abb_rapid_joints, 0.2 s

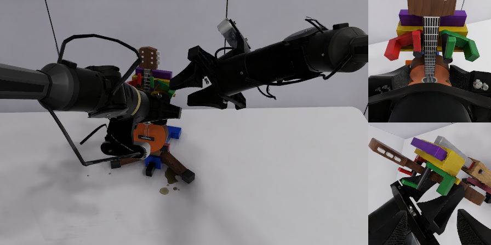R joints 14 99 -68 74 46 -38, 388 -50 233, 33 80 -50, 20 -57 -79, 49. L joints -41 109 -73 56 20 111, 428 20 162, 70 -25 -67, -32 -95 1, 60. Camera -181 -3 618, 78 -6 -62, -8 -100 0
T_ROB_R: MoveAbsJ [13.7,98.8,-67.5,74.2,45.7,-38.1], vmax, fine, tool0;
T_ROB_R: g_MoveTo 48.9;
T_ROB_L: MoveAbsJ [-41.1,109.2,-72.8,56.2,19.7,111.1], vmax, fine, tool0;
T_ROB_L: g_MoveTo 59.8;

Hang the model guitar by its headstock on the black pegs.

T_ROB_R: g_MoveTo 49.1;
T_ROB_L: MoveAbsJ [-41.1,109.4,-71.7,59.8,18.3,107.4], vmax, fine, tool0;
T_ROB_L: g_MoveTo 18.3;
